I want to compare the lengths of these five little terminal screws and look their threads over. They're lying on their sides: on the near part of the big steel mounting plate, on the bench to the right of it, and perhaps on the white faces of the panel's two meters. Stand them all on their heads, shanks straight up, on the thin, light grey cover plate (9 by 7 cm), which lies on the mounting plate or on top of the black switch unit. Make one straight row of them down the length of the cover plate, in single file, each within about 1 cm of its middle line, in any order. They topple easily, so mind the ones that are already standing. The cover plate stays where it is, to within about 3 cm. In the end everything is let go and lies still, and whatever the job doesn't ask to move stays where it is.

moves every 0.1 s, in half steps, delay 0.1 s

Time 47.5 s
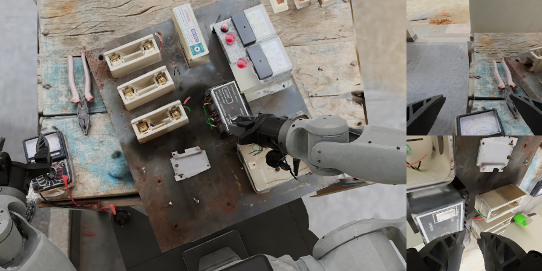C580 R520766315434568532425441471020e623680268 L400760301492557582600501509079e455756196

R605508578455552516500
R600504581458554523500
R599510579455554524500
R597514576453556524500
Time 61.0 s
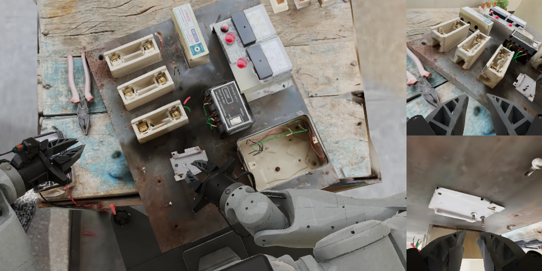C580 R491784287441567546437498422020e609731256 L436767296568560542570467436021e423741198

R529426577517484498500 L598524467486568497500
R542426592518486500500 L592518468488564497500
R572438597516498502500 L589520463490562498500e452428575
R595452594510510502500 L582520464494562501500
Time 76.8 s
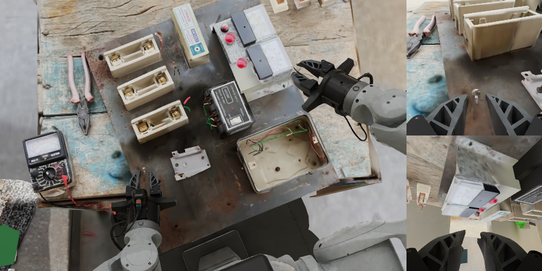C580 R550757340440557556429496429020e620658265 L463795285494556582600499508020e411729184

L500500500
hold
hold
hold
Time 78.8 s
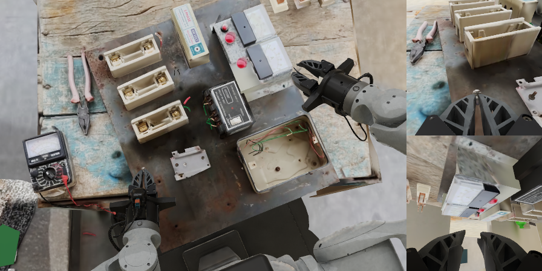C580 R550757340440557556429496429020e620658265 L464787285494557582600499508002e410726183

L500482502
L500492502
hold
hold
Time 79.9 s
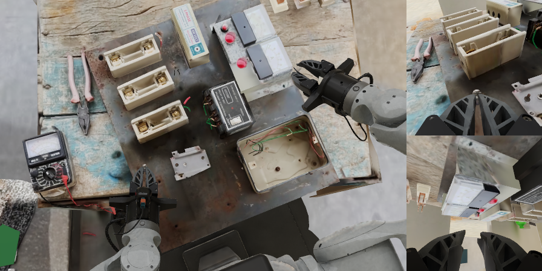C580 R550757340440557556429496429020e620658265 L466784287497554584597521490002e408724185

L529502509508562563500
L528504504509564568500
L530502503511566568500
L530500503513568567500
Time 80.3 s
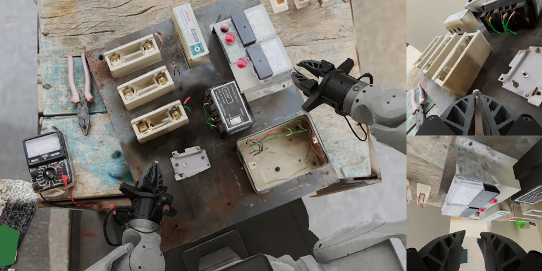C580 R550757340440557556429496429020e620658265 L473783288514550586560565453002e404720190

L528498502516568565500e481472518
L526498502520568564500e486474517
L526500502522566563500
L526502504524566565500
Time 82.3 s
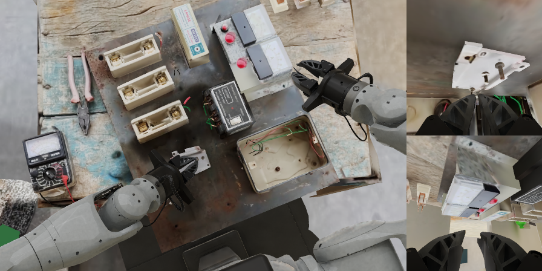C580 R550757340440557556429496429020e620658265 L496791292555568549437495578002e401707223

L503504497
L503504497
L501504496
L500502498
hold
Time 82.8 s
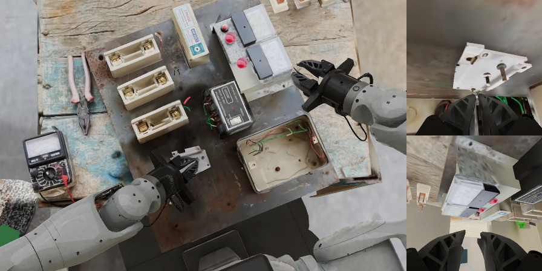C580 R550757340440557556429496429020e620658265 L496791292555568548437495578002e402708223

hold
L502506500
L502510500
L502510500
L500508500
L500504500
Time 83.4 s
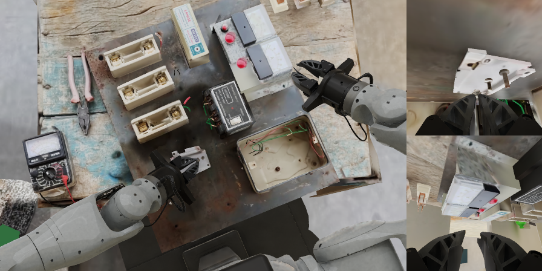C580 R550757340440557556429496429020e620658265 L497793292555568548438496578002e402708224

L500504500
L500506500
L498508500
L498508500
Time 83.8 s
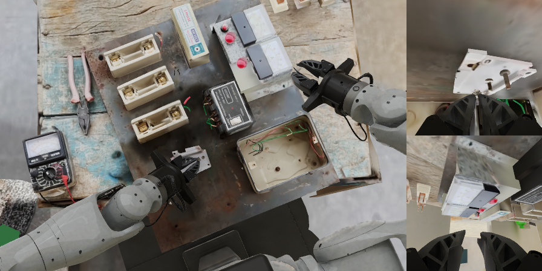C580 R550757340440557556429496429020e620658265 L497793292556567549438495578002e402709224

L500500500
L500500500500500500500
L500498500
hold
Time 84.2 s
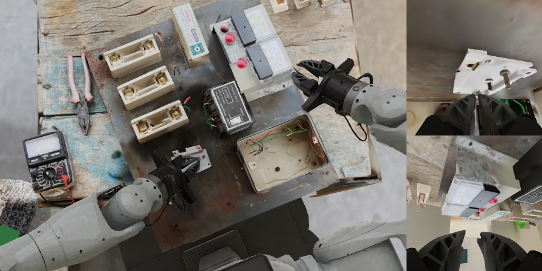C580 R550757340440557556429496429020e620658265 L497793292556567549438495578002e402709224

L498500500500500500514
L498500500500500500509
hold
hold
hold
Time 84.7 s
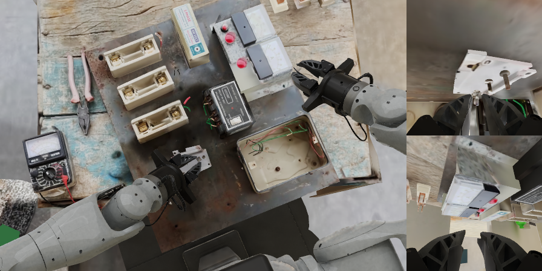C580 R550757340440557556429496429020e620658265 L497793292556567549438495578011e402708224

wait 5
L500496500
L499492498
L495484497
L493480494
L491474494
L492470492
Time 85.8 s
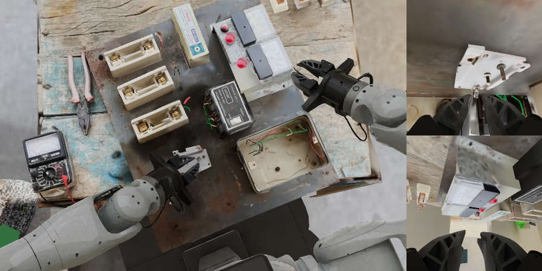C580 R550757340440557556429496429020e620658265 L496789291556567549438495578011e401706221

L491470494499498498509
L493474494497496497509
L487478487485480486506
L484480480473464473500
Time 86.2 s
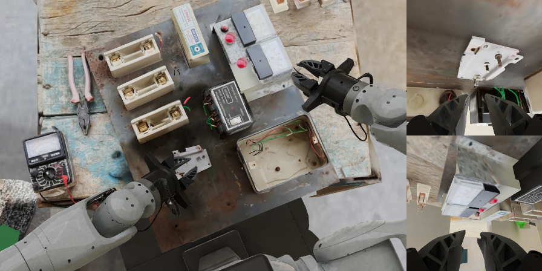C580 R550757340440557556429496429020e620658265 L493784288556567548432503574019e398704216

L480488473462450462500
L479492468455442455500
L477496468452438452500
L479498466450438451500
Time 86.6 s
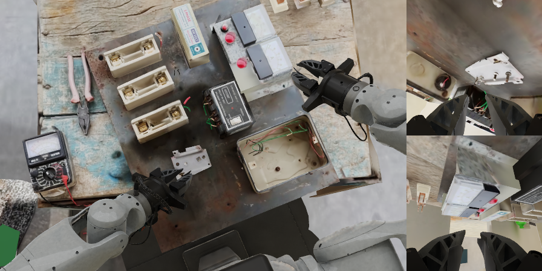C580 R550757340440557556429496429020e620658265 L489782282557565550418547533020e397703205

L480498471448440451500
L482498473446440450500
L482498479445442452500
L486500480445444452500
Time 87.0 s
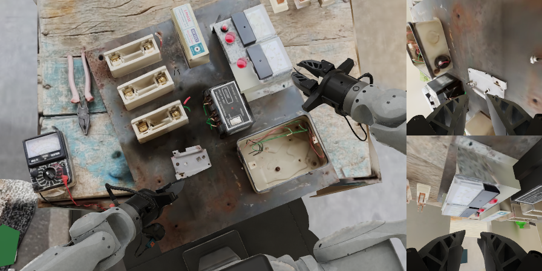C580 R550757340440557556429496429020e620658265 L485782277558564550441575472020e396702196

L487500487445444452500e503502470
L489502487443444452500e504504472
L486504489441444453500
L483506486439446455500
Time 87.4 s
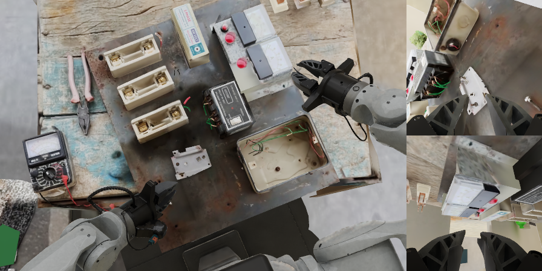C580 R550757340440557556429496429020e620658265 L483781274562563547492565424020e396701190

L474510478441448453500
L468514470441450453500
L459524457446460459500
L453528448457472463500
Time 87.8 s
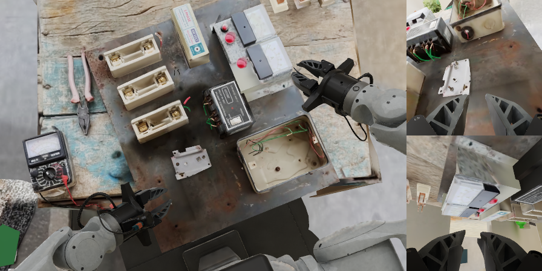C580 R550757340440557556429496429020e620658265 L477783267567560543538521410020e397699186

L466538461469480474500
L487546476477488484500
L510534492490496491500
L514526501
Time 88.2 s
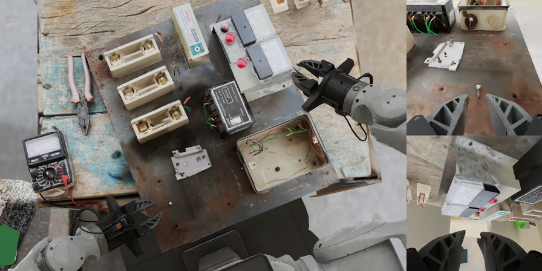C580 R550757340440557556429496429020e620658265 L473791262571558540549501413020e397699185

L512512503
L504506499
hold
hold
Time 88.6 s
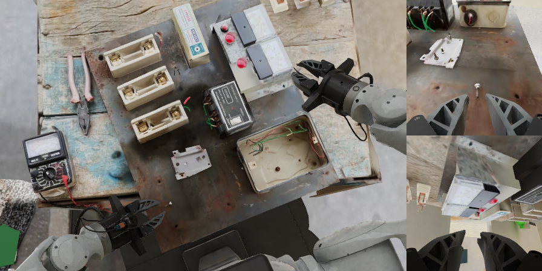C580 R550757340440557556429496429020e620658265 L474793263571558540549501413020e397701186

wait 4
L503502503
L509504504
L507504504
L505504503498502500500
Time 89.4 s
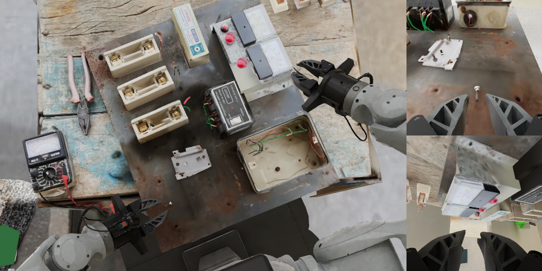C580 R550757340440557556429496429020e620658265 L476793263572557540548500412020e397702187

L505506503
L505504505
L503506505
L501510504
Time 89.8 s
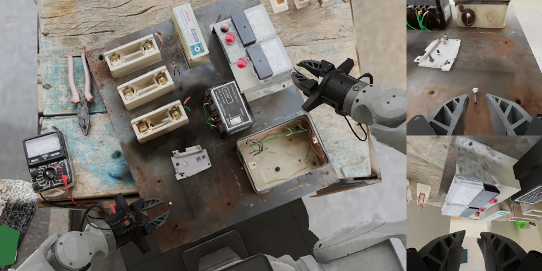C580 R550757340440557556429496429020e620658265 L477794264572557539548500412020e397703189

L501506502
L502504500
L502504500
L500506500
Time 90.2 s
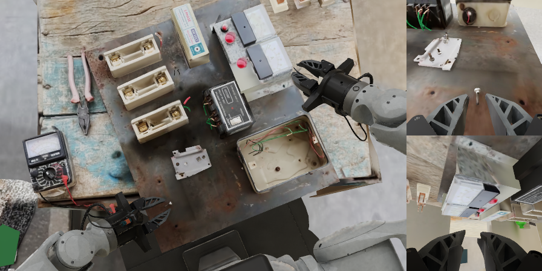C580 R550757340440557556429496429020e620658265 L478795264572557539548500412020e397704189

L500506500
L500506500
L500506498
L499508498
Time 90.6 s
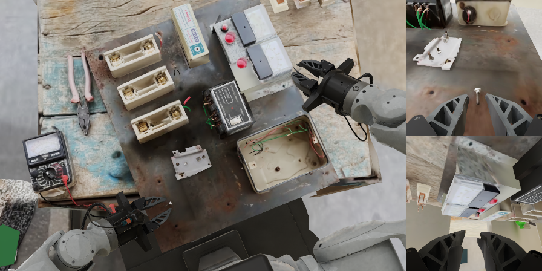C580 R550757340440557556429496429020e620658265 L478796265572557539548500412020e397705190

L500500500
L500500500500500500500
L498498500
hold
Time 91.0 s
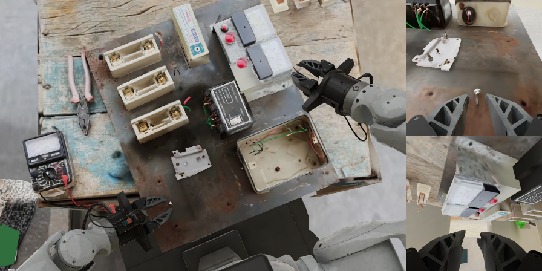C580 R550757340440557556429496429020e620658265 L478796264572557539548500412020e397705190

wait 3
L500500500500500500494
L500500500500500500494
L500500500500500500490
L500500500500500500492
L500500500500500500494
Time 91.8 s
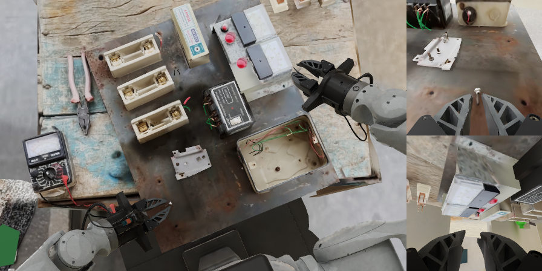C580 R550757340440557556429496429020e620658265 L478796264572557539548500412006e397705190

L500500500500500500495
hold
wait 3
L500490500500500500504
L500480500
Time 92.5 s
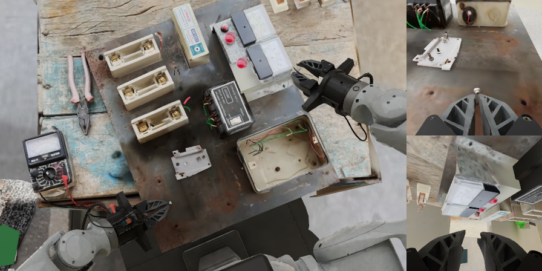C580 R550757340440557556429496429020e620658265 L478795264572557539548500412002e397704189

L500462502
L501450504
L501456504
L501466504
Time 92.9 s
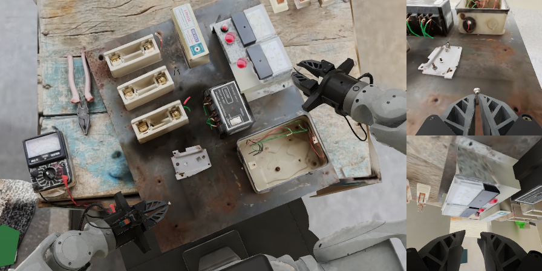C580 R550757340440557556429496429020e620658265 L478787264572557539548500412002e397700186

L500482502
L499494504
L500498502
hold
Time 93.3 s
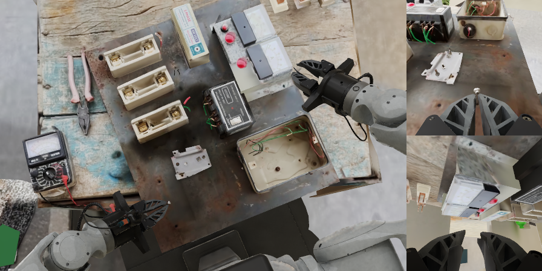C580 R550757340440557556429496429020e620658265 L478785264572557539548500412002e397699186

L503498505507506506500
L504496509514510509500
L508494516528522519500
L511494521539534528500
L518492529551546535500
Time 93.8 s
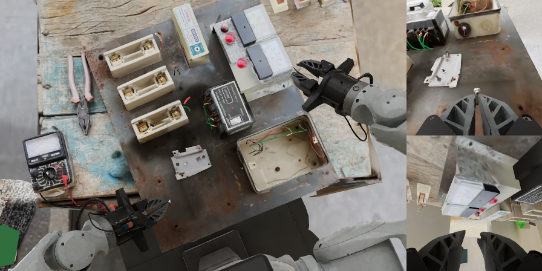C580 R550757340440557556429496429020e620658265 L479786267569561538525529408002e397700188

L519492533562556541500
L523492534562560541500
L523492534562560543500
L521494532560562543500
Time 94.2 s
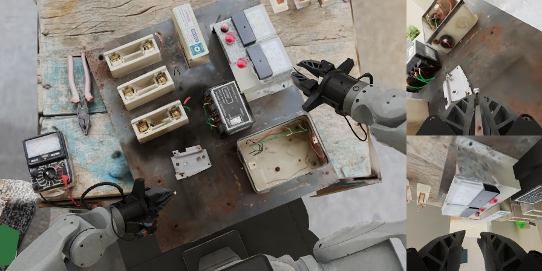C580 R550757340440557556429496429020e620658265 L481785273565566538476565428002e397703193

L524494530558564542500
L521496532558566542500e507526530
L519496531556566542500e507526530
L519496531554566541500
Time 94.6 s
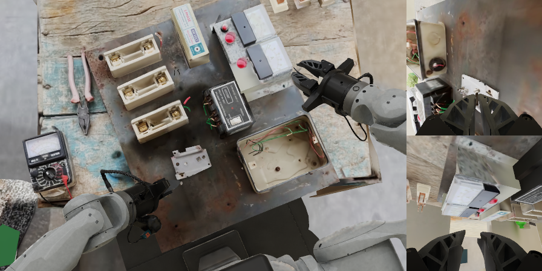C580 R550757340440557556429496429020e620658265 L485785279561571536429569484002e397707201

L521496532554568541500
L519496533552570541500
L520498529550572540500
L519498531549570538500
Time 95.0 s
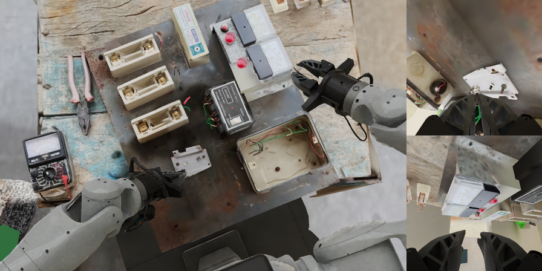C580 R550757340440557556429496429020e620658265 L489784286556575534421537549002e399708210

L518500529545568537500
L513514522534554531500
L508526516524542522500e512504538
L504532507512522511500e510512519
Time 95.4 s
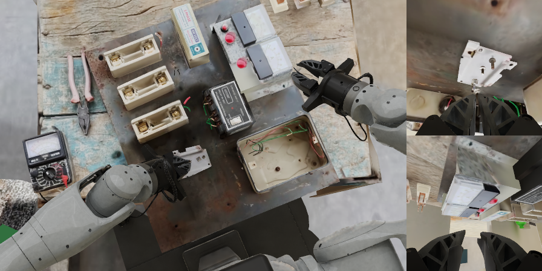C580 R550757340440557556429496429020e620658265 L492787290552579532445502584002e400708220

L501532502
L503522497
L503508497
hold
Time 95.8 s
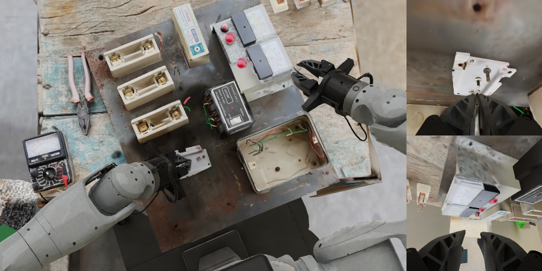C580 R550757340440557556429496429020e620658265 L492790291552579532446501584002e402709222

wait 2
L502506499
L504512499
L504512499
L502508499
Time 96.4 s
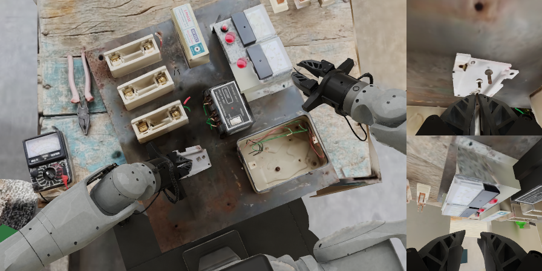C580 R550757340440557556429496429020e620658265 L493792291552579532446501584002e402710222

L502506500
L500506500
L500506500
L500506500
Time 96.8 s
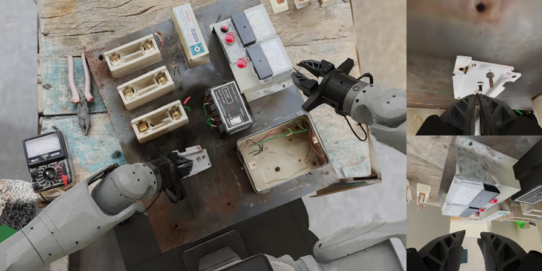C580 R550757340440557556429496429020e620658265 L493793291552579532446501584002e402710222

L500504500
L500506498
L500508498
L500500500
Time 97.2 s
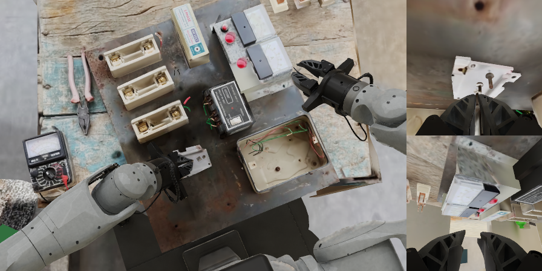C580 R550757340440557556429496429020e620658265 L493793291553578533447501585002e402711222

L500500500
hold
hold
hold
